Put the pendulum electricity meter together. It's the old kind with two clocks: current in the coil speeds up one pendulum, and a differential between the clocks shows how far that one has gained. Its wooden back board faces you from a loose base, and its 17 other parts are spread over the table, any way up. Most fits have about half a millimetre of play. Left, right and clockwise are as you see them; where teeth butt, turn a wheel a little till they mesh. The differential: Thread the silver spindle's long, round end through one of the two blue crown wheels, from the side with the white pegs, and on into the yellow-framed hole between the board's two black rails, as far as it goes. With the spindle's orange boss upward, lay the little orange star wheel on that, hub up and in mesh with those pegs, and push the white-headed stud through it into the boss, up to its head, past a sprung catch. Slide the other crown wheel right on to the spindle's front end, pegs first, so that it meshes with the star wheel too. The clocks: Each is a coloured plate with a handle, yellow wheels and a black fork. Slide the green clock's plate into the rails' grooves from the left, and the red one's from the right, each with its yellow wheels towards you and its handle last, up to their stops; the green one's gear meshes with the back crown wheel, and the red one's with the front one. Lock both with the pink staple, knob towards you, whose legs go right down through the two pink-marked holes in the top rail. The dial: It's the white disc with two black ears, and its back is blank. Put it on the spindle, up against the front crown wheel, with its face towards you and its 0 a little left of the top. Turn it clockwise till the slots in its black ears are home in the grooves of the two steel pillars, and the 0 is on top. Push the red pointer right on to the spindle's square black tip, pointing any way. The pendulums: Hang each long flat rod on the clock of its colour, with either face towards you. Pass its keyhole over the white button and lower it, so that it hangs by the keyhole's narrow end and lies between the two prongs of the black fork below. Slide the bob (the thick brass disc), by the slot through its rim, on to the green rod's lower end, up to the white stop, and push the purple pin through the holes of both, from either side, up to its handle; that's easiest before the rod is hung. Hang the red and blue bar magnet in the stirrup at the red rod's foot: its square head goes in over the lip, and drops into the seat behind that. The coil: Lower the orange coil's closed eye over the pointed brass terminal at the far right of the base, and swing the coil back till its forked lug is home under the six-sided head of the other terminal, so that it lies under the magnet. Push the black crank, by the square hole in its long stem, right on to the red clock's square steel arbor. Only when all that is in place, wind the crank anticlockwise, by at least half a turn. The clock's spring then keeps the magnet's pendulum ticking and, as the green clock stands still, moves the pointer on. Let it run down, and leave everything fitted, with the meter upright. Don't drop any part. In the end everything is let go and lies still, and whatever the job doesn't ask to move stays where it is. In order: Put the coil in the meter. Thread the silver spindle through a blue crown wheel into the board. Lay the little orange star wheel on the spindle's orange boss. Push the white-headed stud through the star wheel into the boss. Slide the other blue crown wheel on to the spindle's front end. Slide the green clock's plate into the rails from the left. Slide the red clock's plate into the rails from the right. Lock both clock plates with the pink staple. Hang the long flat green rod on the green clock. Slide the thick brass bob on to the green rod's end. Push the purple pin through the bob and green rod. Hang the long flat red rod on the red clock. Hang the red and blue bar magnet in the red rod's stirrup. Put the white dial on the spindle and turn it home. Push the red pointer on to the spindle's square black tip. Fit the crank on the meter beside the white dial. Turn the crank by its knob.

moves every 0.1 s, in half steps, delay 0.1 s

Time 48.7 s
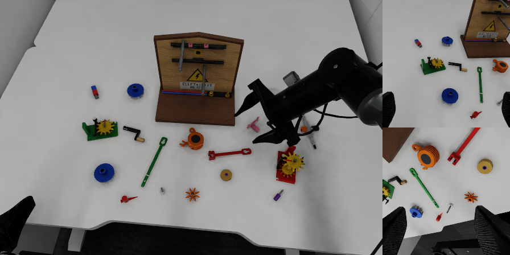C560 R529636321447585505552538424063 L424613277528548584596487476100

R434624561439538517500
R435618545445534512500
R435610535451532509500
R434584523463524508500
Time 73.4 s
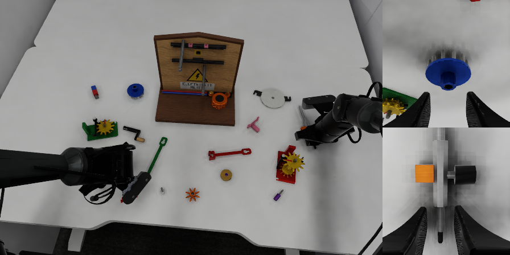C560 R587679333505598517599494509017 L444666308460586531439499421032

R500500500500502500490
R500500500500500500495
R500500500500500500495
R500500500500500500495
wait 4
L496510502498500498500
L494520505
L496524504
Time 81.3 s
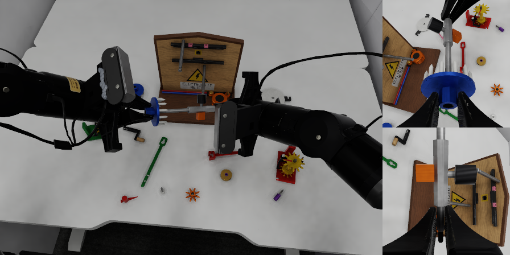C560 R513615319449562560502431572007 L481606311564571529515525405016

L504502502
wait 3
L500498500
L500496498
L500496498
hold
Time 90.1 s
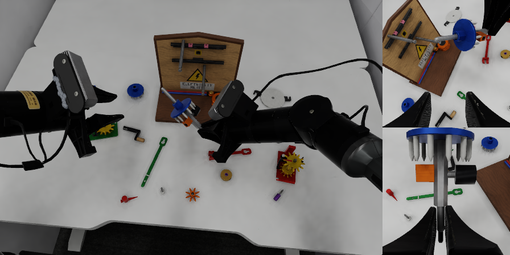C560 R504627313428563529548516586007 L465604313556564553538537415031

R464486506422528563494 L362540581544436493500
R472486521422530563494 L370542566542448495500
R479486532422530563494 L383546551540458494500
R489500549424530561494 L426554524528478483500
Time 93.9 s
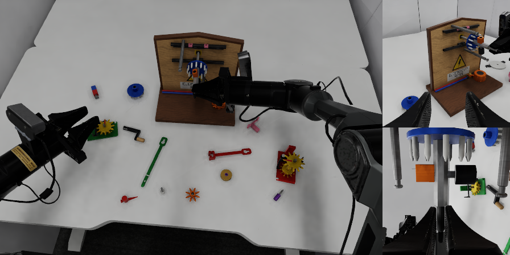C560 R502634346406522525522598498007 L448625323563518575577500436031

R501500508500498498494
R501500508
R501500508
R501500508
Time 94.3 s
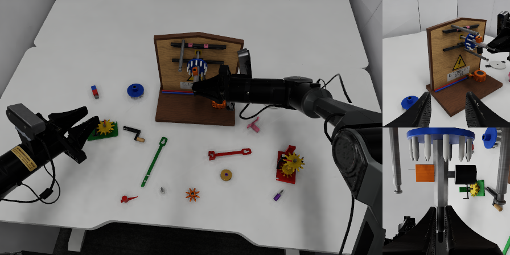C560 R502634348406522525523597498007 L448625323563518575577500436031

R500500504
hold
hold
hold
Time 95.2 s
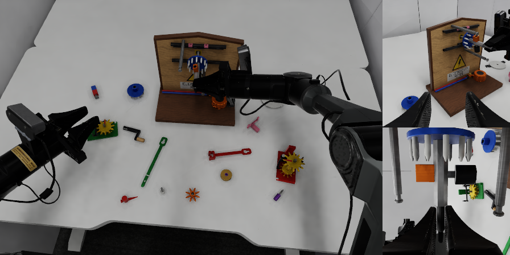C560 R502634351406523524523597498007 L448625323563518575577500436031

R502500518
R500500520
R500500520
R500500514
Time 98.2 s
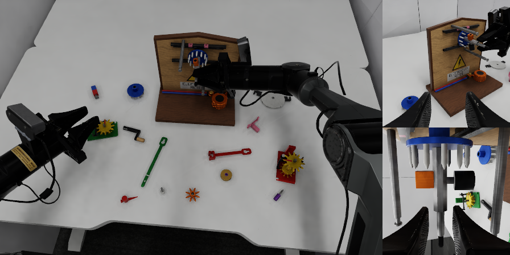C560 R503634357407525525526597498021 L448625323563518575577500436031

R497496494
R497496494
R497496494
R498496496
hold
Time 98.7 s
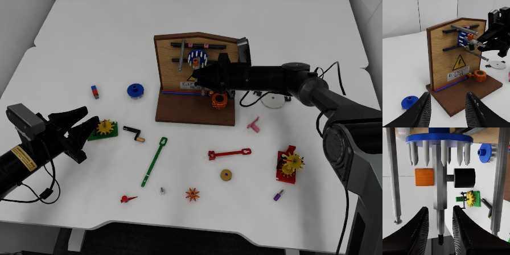C560 R503634356406525525525597498021 L448625323563518575577500436031

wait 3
R512496497
R521494494
R539492492
R551492490
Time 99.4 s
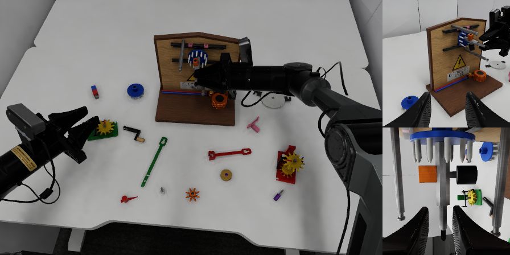C560 R504633356406524524524597498021 L448625323563518575577500436031

R565512483496504484500
R572530474491506473500
R561576449482506448500
R549614432476506428500
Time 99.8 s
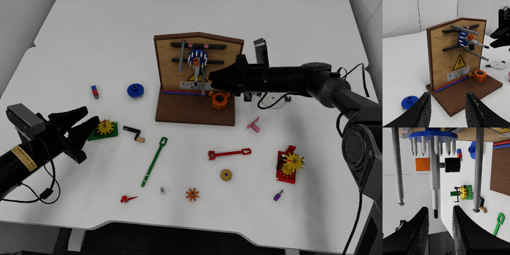C560 R514634352409532525532595495021 L448625323563518575577500436031

R558634421480506410508
R567636416485506401508
R585610426503504397505
R598586439519502397500
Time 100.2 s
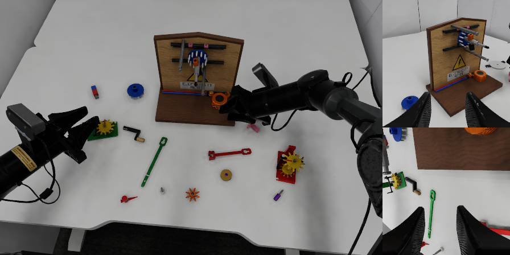C560 R523653338434572520571569485029 L448625323563518575577500436031

R597546463538494407500
R590518480551488416500
R562488499563476431500
R539468508568466442500
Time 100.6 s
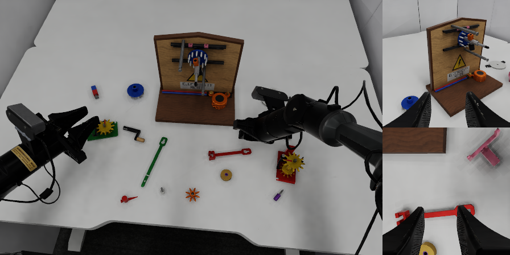C560 R538661329475591532596527498029 L448625323563518575577500436031

R499456508568454458500
R468450503567444471500
R434456483559434486500
R414462465551426492500
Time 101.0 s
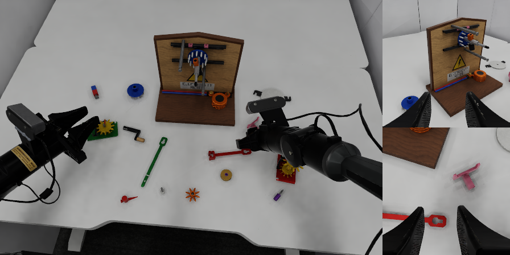C560 R539656327484581557596499527029 L448625323563518575577500436031

R399480437534418502500
R388494414521412506500
R387518382505412510500
R392532361493412511500
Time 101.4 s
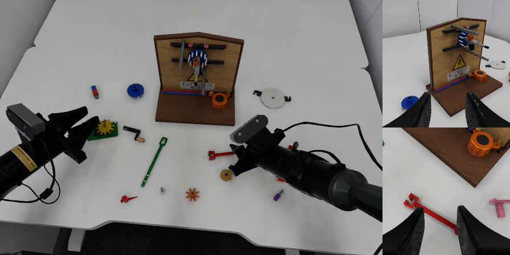C560 R526654318461570559576489564029 L448625323563518575577500436031

R404544360485422512500
R413550367481430514500
R426564409485452512500
R434572451491470507500
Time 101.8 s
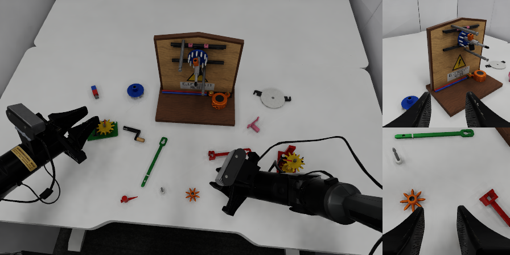C560 R512661298438571534546497589029 L448625323563518575577500436031

R452562483496486504500
R468548497500496502500
R478522502
R482506504503498506500
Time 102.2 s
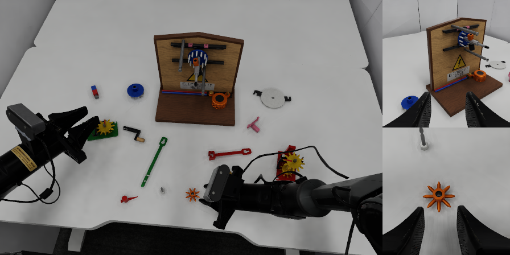C560 R507672293437573526538500592029 L448625323563518575577500436031

R484498502501496506500
R486496500501496506500
R486496500499496506500
R488496497499498506500
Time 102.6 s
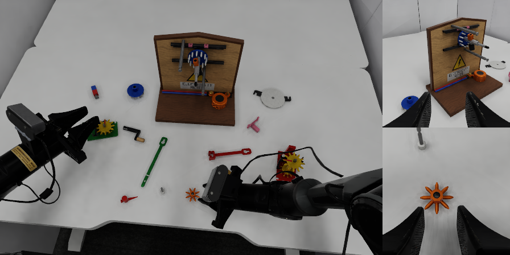C560 R506672294437573527538499592029 L448625323563518575577500436031

R488496497499498506500
R492498497
R496500498
hold
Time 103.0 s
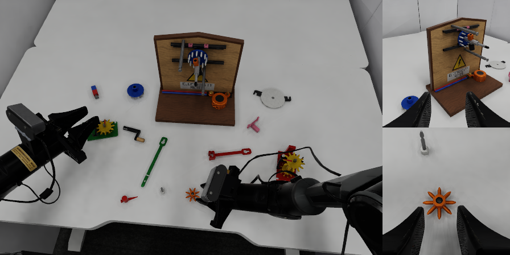C560 R505672294435571526538500593029 L448625323563518575577500436031

hold
hold
R492508503
R485514506
R481516508
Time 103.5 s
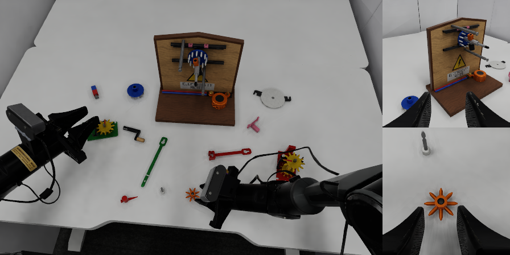C560 R504673293434571525537501593029 L448625323563518575577500436031

R483514510
R491508507
R493508507
R491508507
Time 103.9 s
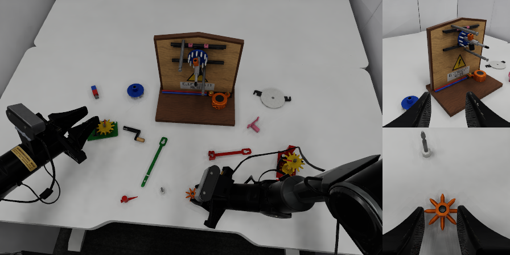C560 R502675294434571525537501593029 L448625323563518575577500436031

R489510507
R489510507
R493506507
R496504504
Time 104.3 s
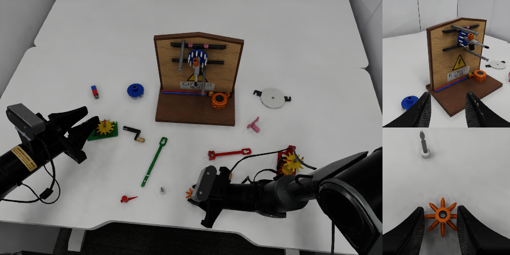C560 R500677295434571525537501593029 L448625323563518575577500436031

R500500504
hold
hold
R500500504502500500479
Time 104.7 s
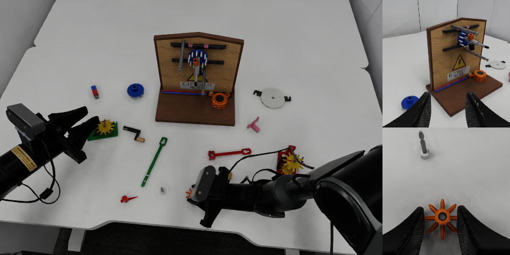C560 R500677295434571525537501593029 L448625323563518575577500436031

R500500504502500500479
R500500502502500500489
R502500500502500500495
R500500500500500500495
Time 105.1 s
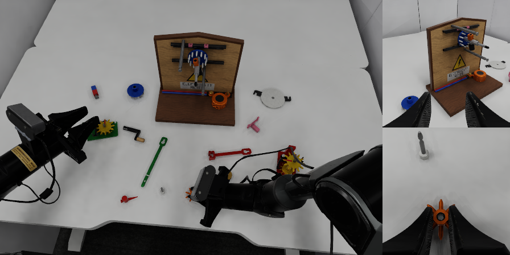C560 R500677295434571526537500593013 L448625323563518575577500436031

R500500498500500500495
hold
R502500498500500500504
hold
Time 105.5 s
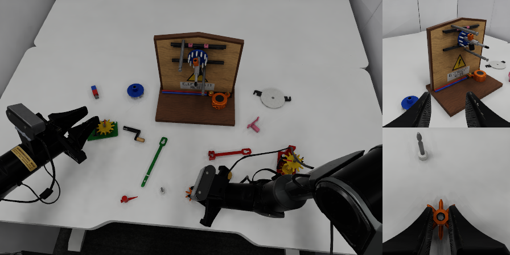C560 R500677296434571526537500593013 L448625323563518575577500436031

R500500498500500500490
R495486492498498500490
R489470487496496500504
R482436478
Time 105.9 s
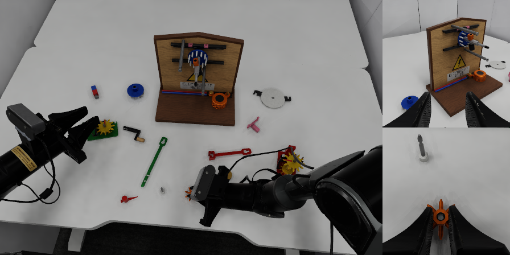C560 R499676295434570526537500593013 L448625323563518575577500436031

R477410470
R491386507510510497500
R507376548522520496500
R530378591534532496490
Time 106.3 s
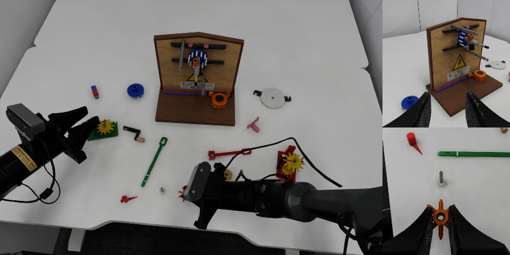C560 R496661293433570527537499593013 L448625323563518575577500436031

R545382614538538498504
R562390622538542496500
R576392625538544494500
R590392621533546492500
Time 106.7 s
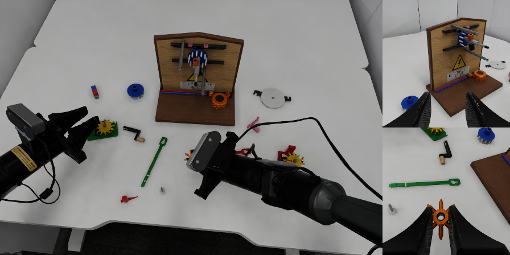C560 R501643309441562552553481583013 L448625323563518575577500436031

R597394616529546491500
R603398612521548490500
R606402609517548486490
R595416600507544487504
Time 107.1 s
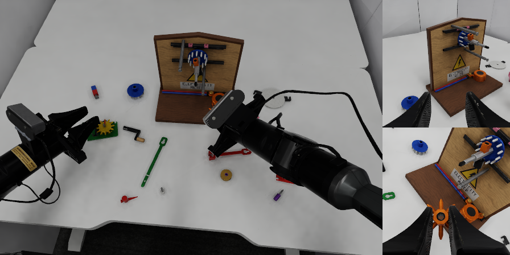C560 R515627328459555573569467564013 L448625323563518575577500436031

R568444569499530490500
R559458564489526489500
R539476562477522490490
R528482569469520491490
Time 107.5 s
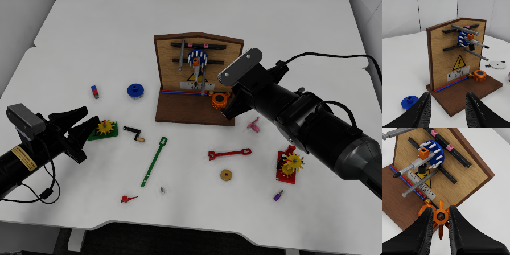C560 R525617342476556579577462551013 L448625323563518575577500436031

R500496558461508496504
R479508549458500499500
R452516541460490502500
R436518537464486504500
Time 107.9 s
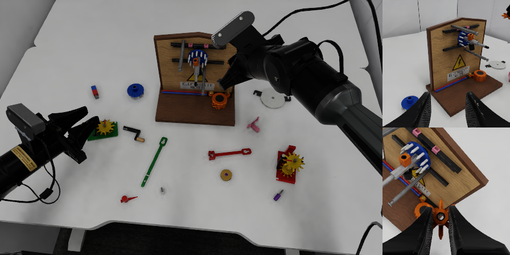C560 R523616352480571568579471554013 L448625323563518575577500436031

R422522541472486505500
R414526545478488504500
R418526541488492501500
R427526536494496501500
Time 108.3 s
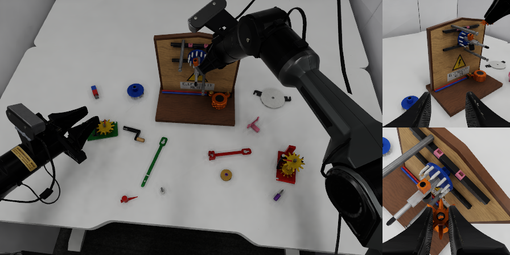C560 R510621361474579555575481563013 L448625323563518575577500436031

R448520524
R464512518
R485504510
R497496506
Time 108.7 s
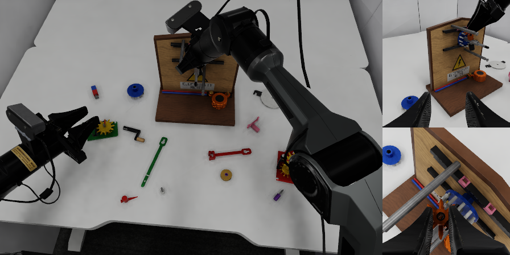C560 R501626365472580553574483565013 L448625323563518575577500436031

R504492502
R506490501
R506492499
R506492499500502498490
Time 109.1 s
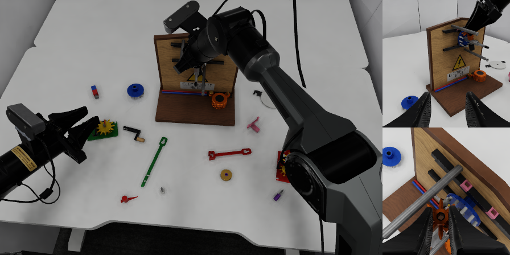C560 R500626365472580553574483565013 L448625323563518575577500436031

R504494500
R504494500500502500504
hold
hold
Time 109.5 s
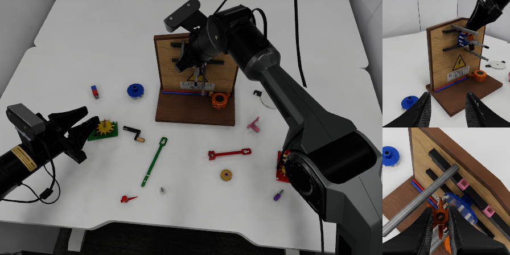C560 R501625365473581553575482564013 L448625323563518575577500436031

R500498500500500500490
R502500502
R504500502502500500504
R504502504
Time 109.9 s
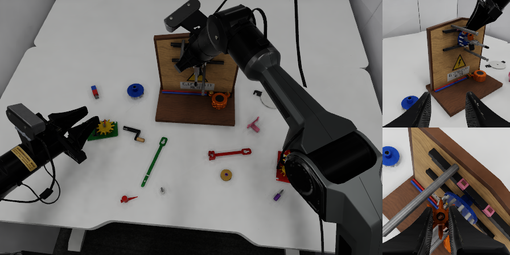C560 R501625365474581553575483564013 L448625323563518575577500436031

R506504503
R506504503502500502490
R506504503
R504504504504500502504
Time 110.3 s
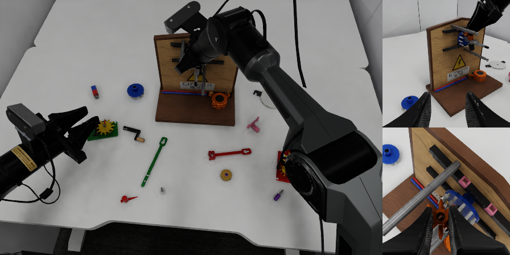C560 R501626365474581553575483564013 L448625323563518575577500436031

R504502504
R507500505
R509496505502500502490
R509494505
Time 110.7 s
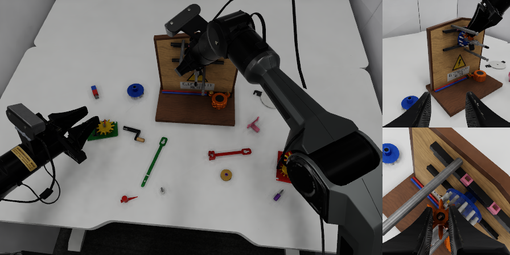C560 R501628365474581553575483564013 L448625323563518575577500436031

R508494503502500502504
R508496503
R506496503502500502490
R504496504
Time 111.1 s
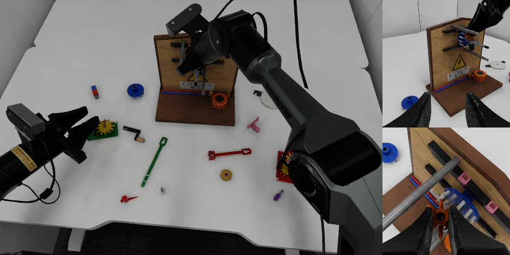C560 R502627365474581553575482564013 L448625323563518575577500436031

R504496504502500502504
R504496504
R502498502500500500490
hold
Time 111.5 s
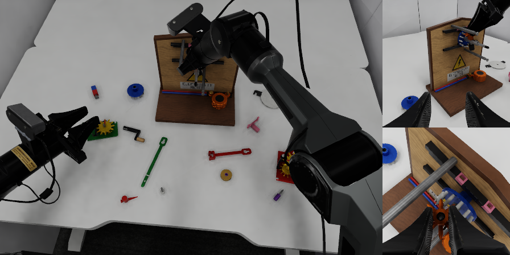C560 R502627365473580554575482564013 L448625323563518575577500436031

R500500500500500500504
hold
R500500500500498502490
R502502500
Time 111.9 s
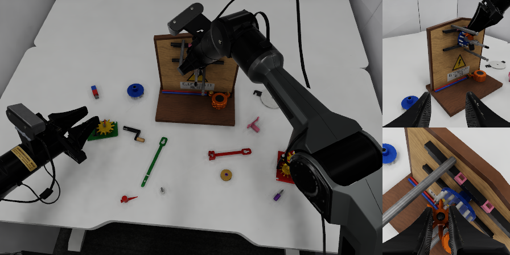C560 R502627365473580554575482564013 L448625323563518575577500436031

R504502500499498510504
R504502500500500518500
R506502499503500524490
R506500501503500526490
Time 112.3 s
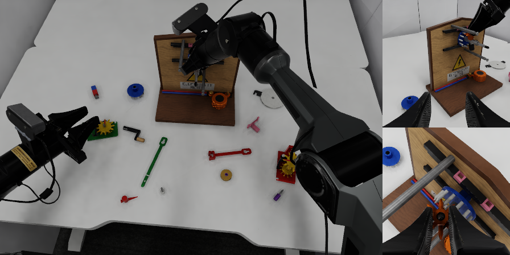C560 R503627365468578553575487564013 L448625323563518575577500436031

R506500501503498526504
R504502500503498526500
R502502500502500518490
R500502500501500510490
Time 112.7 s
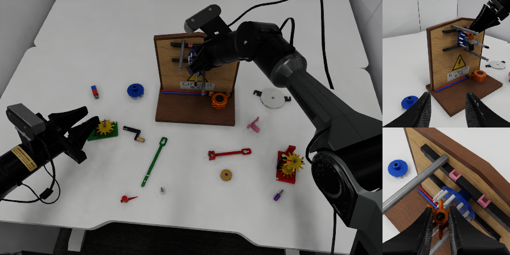C560 R504627365457572554576497565014 L448625323563518575577500436031

R498502498500500502504
hold
R498502498500500500490
hold
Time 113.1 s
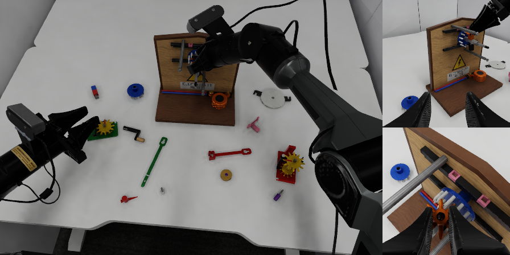C560 R504627365455571555577499564014 L448625323563518575577500436031

R498502498500500500504
R496502498499500494500
R492502497499498488490
R492502497498498484490
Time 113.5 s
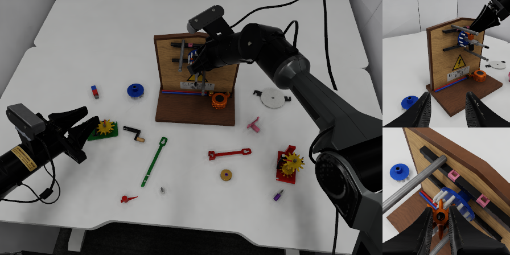C560 R504627365456571555577498564014 L448625323563518575577500436031

R489504495496498482504
R490508497494500483500
R492512497494500483490
R492512497494500483490
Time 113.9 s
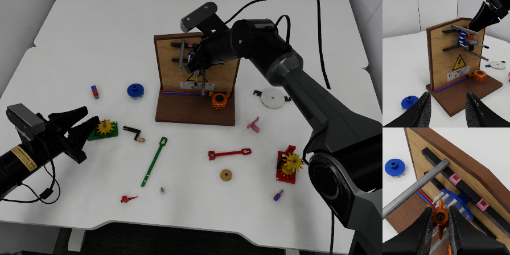C560 R503625365462574555576491564014 L448625323563518575577500436031

R494512497494500483504
R494512499495500489500
R496512498497500492490
R498510498
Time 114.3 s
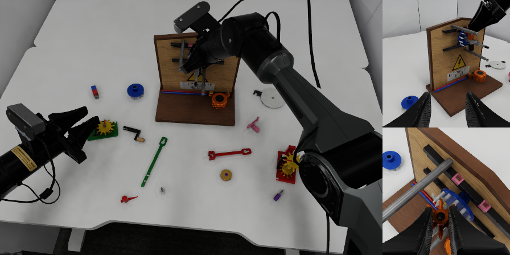C560 R503626365467578554575486565014 L448625323563518575577500436031

R498510498498500498504
R496510498
R496508498498500498490
R496508498
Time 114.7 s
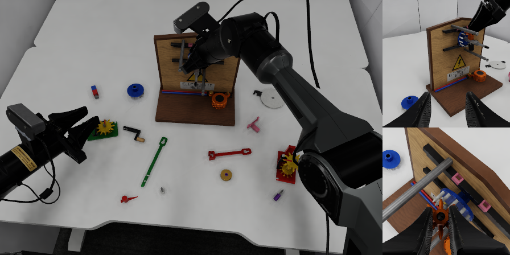C560 R503626365468578554575486564014 L448625323563518575577500436031

R498508498498500498504
R500506498
R502506498498500500490
R502506498
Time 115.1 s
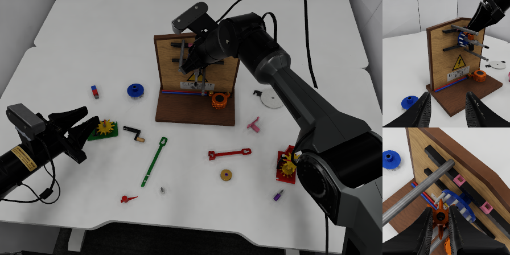C560 R502626365468578554575486564014 L448625323563518575577500436031

R502506498498500500504
R502504498
R502504498498500500490
R502504498
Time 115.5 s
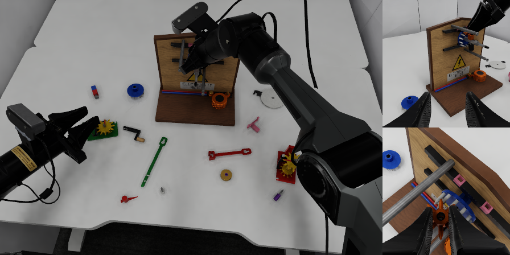C560 R502626365468578554575486564014 L448625323563518575577500436031

R502504500498500498504
R502504500
R502504500498500500490
hold
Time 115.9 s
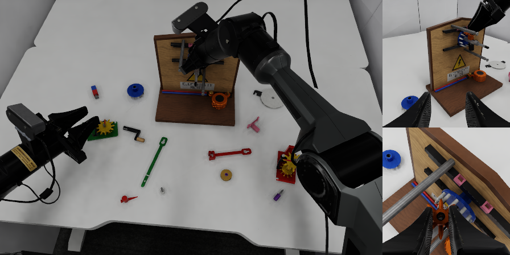C560 R502626365468578554575486565014 L448625323563518575577500436031

R500504500500500500504
hold
R500504500500500500490
hold
